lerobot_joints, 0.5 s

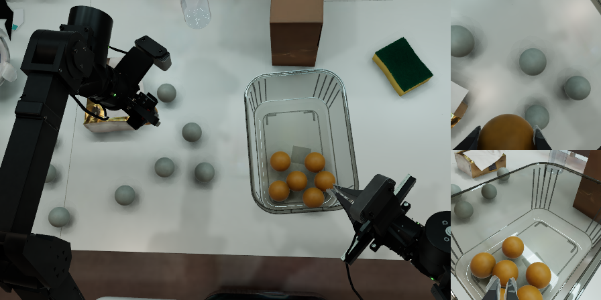R joints 22 60 20 15 -25 -13, 268 -113 135, 60 71 -37, 77 -64 2, 6. L joints -5 116 114 -81 16 33, 407 218 144, 4 -28 -96, -63 -75 19, 33. Camera 150 9 845, 25 9 -96, 3 -100 -8
{"right_j1.pos": 21.8, "right_j2.pos": 59.6, "right_j3.pos": 19.6, "right_j4.pos": 14.7, "right_j5.pos": -24.8, "right_j6.pos": -13.2, "right_grip.pos": 7, "left_j1.pos": -5.2, "left_j2.pos": 116.2, "left_j3.pos": 113.5, "left_j4.pos": -80.6, "left_j5.pos": 15.7, "left_j6.pos": 33.3, "left_grip.pos": 38}

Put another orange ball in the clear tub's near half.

{"right_j1.pos": 21.9, "right_j2.pos": 60.0, "right_j3.pos": 18.7, "right_j4.pos": 11.8, "right_j5.pos": -23.6, "right_j6.pos": -13.1, "right_grip.pos": 7, "left_j1.pos": -23.7, "left_j2.pos": 118.8, "left_j3.pos": 122.8, "left_j4.pos": -83.8, "left_j5.pos": 19.9, "left_j6.pos": 25.8, "left_grip.pos": 26}
